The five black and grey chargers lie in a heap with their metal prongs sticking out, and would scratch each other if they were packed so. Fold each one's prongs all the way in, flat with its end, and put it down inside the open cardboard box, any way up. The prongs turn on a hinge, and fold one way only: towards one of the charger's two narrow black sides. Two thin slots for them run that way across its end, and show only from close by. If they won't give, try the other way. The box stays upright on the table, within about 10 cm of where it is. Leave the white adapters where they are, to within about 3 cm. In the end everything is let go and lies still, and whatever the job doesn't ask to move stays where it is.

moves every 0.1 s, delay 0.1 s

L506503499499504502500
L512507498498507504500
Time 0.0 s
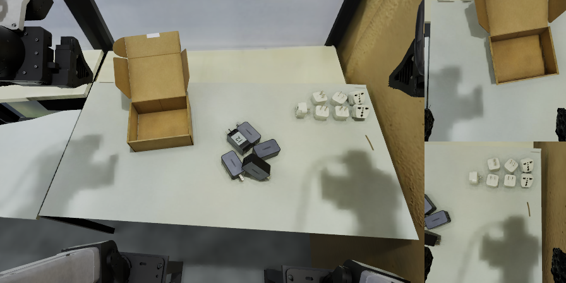C562 R573565305503586551600500495094 L436568317504588546600499492094

L529515496496516509494
L541521494494524514494
L549524493494530517492
L549525494494532518495
L548527495493533518493
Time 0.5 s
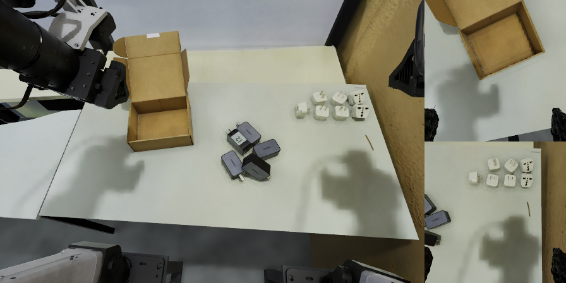C562 R573565305503586551600500495094 L454577314506593536591510460084

L549530496492534518495
L550531496492535517493
L550531495492536516495
L550530495492537514492
L551530495492538513495
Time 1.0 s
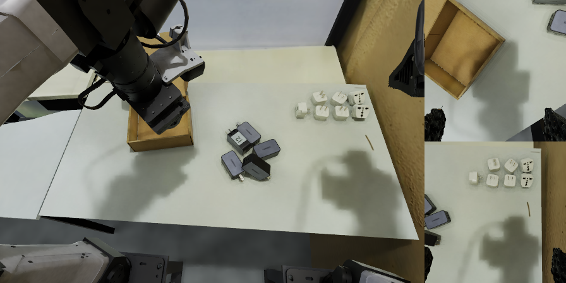C562 R573565305503586551600500495094 L477590311502598521559516421073

L553528495492539511493
L555524496492540509495
L557521496492540506492
L557522495491541505495
L556524492489541504493
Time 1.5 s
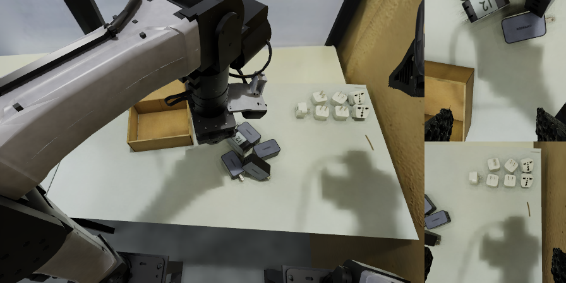C562 R573565305503586551600500495094 L499603310496599510512510401062

L557526489487541503495
L551530487485538503494
L544533484483535504500
L525529483485525505500
L511523484486517505500
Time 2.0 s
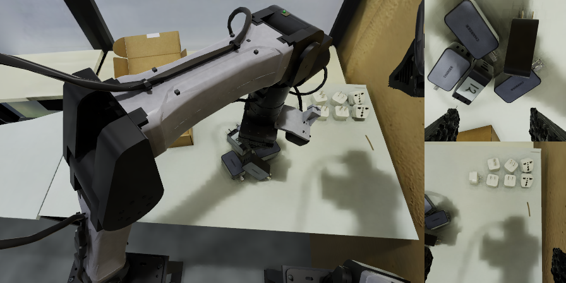C562 R573565305503586551600500495094 L521617311495600500469499405055

L500510484489510504500
L498501487492506502500
L497498487493503502500
L497498487493502502500
L497498487493502502500
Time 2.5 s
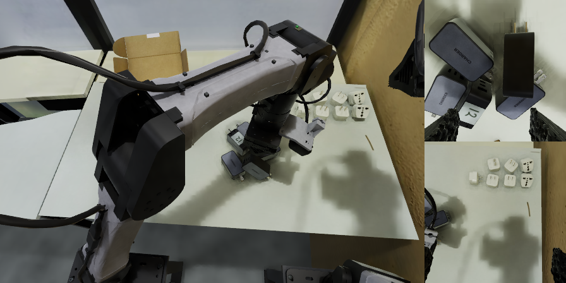C562 R573565305503586551600500495094 L522620310493600497463495407055

L497498487493502502500
L496498488493502502500
L496498488494502502500
L496498488494502503500
L496498488494501503500
L496498488494501502500
L496498488494501503500
L496498488494501503500
L496498488494501503500
L496498488494501503500
L496498488494501503500
L496499488494501502500
L496500490495501502500
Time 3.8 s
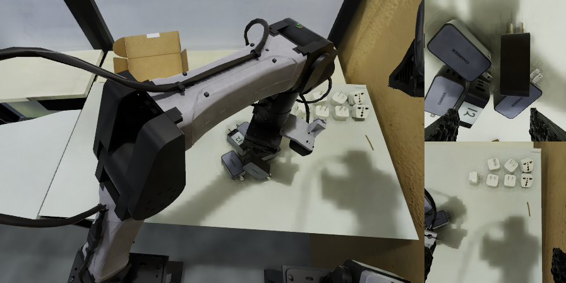C562 R573565305503586551600500495094 L522619309493600495462493408055

L497501493496501502500
L497501495497501502500
L498501496
L498501497
L499500497
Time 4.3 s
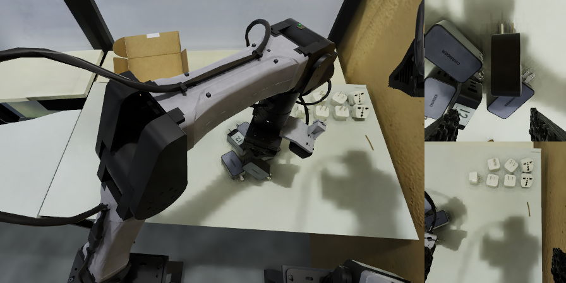C562 R573565305503586551600500495094 L521619307491599493462490408055

L499500497
L499501497
L499501497
L499501497
L502499500502499497500
L505497503506498493500
L504508503508498493500
L504514503509498493500
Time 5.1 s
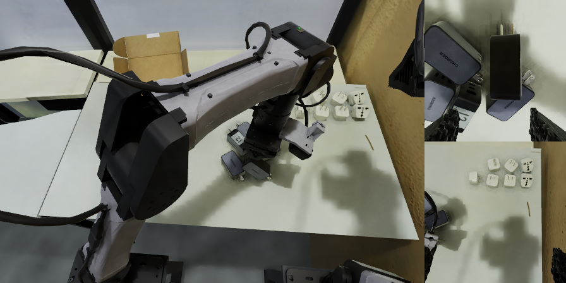C562 R573565305503586551600500495094 L521623307491599492462489408055

L504513503510498492500
L504513503510497492500
L501508502509497493500
L500503503508497494500
L501495505508497495495
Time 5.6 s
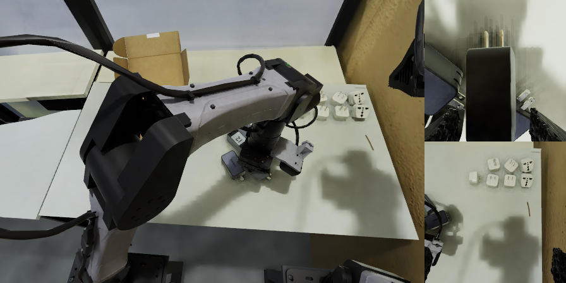C562 R573565305503586551600500495094 L519633303492599493461490408055

L501490505507497496495
L501493504504498498465
L500498502501498500467
L499498502501498500482
L499497503502498500489
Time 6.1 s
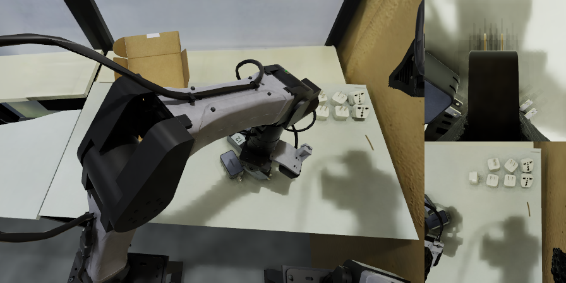C562 R573565305503586551600500495094 L519634303492600493461491408029

L495481501503498500489
L491465500504497500489
R493505500499499505494 L496448499502499496490
R486509501498499511494 L503433499501501491490
R467521502496497524479 L502432509499503475490
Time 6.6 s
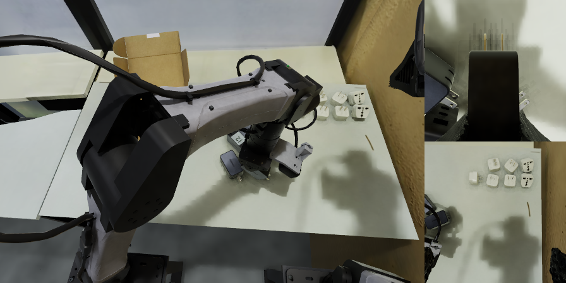C562 R572565305501586550600501495089 L519628302492599493461490408029

R451531502494496537482 L495438515495506461490
R438538502492495546473 L476454520492506453490
R431536504493495551481 L468468526492505448490
R428531507495495553472 L465482523491504451490
R427527509496495555481 L467488520491503453490
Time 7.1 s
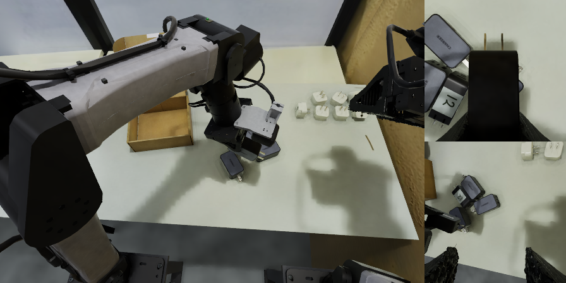C562 R554583304458583537588547494045 L506616309536591479461495408029

R426522510497495555473 L470493520490501457490
R426519511497494555482 L470497519488498460490
R428517515497494551481 L480499514490499468490
R430515518498495546489 L488499507491501475490
R434511523500496537487 L498489500496502482490
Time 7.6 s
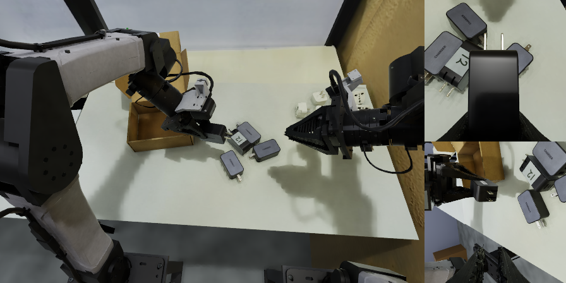C562 R527600304417549525547587486007 L491621318567568471464496407029

R438507526503497530494 L504483498499501487490
R451498528505498521500 L504482498500500491490
R461495525506499515500 L502485499499498493490
R475489518506499510500 L502486499499498494490
R489485513506500507500 L501486499499498494490
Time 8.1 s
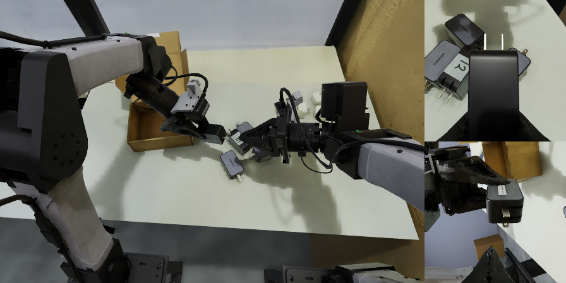C562 R509607310407530523527595484000 L492620318571563469461498408029

R496488508505500504500 L501487499499498495490
R496494503503499503500 L501487499498498495490
R497497500 L501487499498497495490
R497498499 L501487500498497495490
R497500498 L501487500498497495490
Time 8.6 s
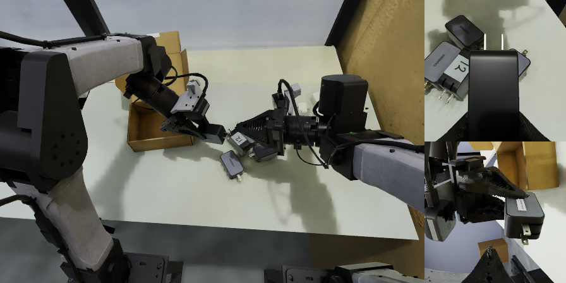C562 R509604313407527526524596488000 L493619318571563469461499408029

R497500497 L501487500498497495490
R497500497 L501487500498497495490
R497501497 L501487500498497495490
R497501497 L501488500498497495490
R497501497 L500489500499498496490
R497501497 L499491500500498497490
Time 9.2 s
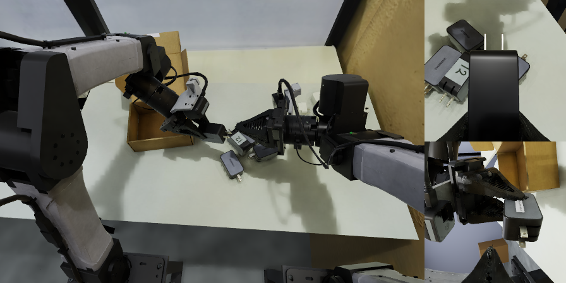C562 R509604313407527526524596488000 L493618317573561468461498408029

R497501497 L499492500
R497501497 L499493500
R497500497 L499493500
R498499497 L499493500
R499499498 L499493500
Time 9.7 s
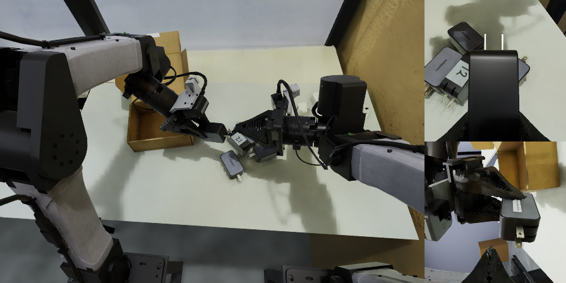C562 R508604312407526525524596489000 L493618317573560468462498408029

L499493500
L499494500
L499494500
L500495499
L500495499
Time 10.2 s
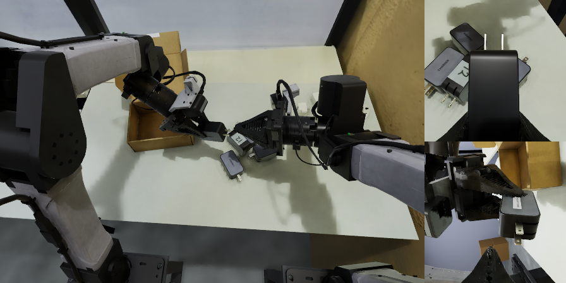C562 R508604312406525524523597489000 L493618318574559469463498407029

L500495499
L500495499
R498501502500502498500 L500495499
R497502505500504497500 L500495499
R497502507500505496500 L500495499
R497504510501507495500 L500496499
R497504511501507494500
R498503510501507495500
R498504510501507494500
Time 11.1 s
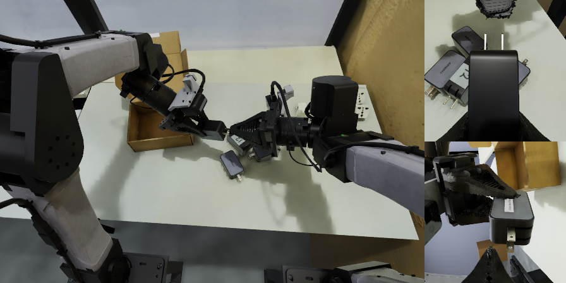C562 R505605312408529525526596487000 L493616318574560470463500407029

R498504510501507494500
R498504509502506494500
R500505507501506495500
R502506506501505494500
R503508504500504494500
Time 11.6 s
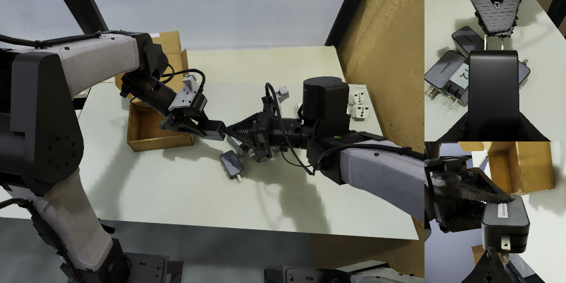C562 R503607313410533528530594486000 L493616318574560470463500407029

R504509502499504494500
R504510501499503494500
R504512501499503493500
R505514500498503492500
R505514500498503492500
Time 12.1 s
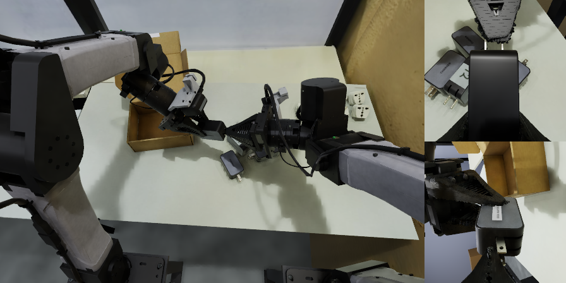C562 R503609313411536529533593486000 L493616318574560470463500407029

R506515501498504491500
R506516501497505491500
R506515502497505491500
R506515503497506490500
R505516504498507490500
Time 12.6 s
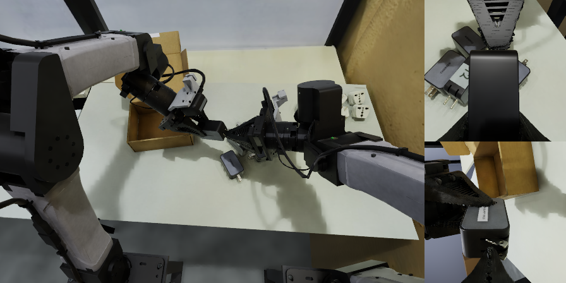C562 R504612312414541530538591484000 L493616318574560470463500407029

R505514504498507490500
R503511506499508491500
R502509508499509492500
R502507509499509493500
R501506510500509493500
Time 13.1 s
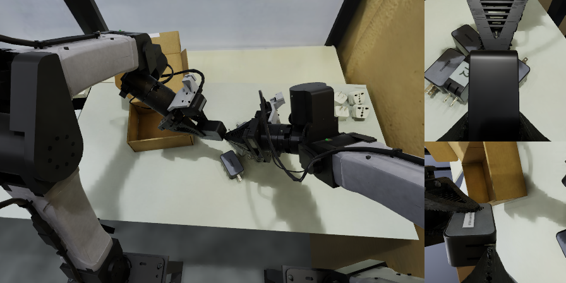C562 R503615313418547533543588481000 L492617318574560470463499407029

R500504511502510493500 L503499499
R499502511503509493500 L503499500
R500500500500500500500 L504498499
R500500500500500500500 L506497498499501497490
L506496498499501497490
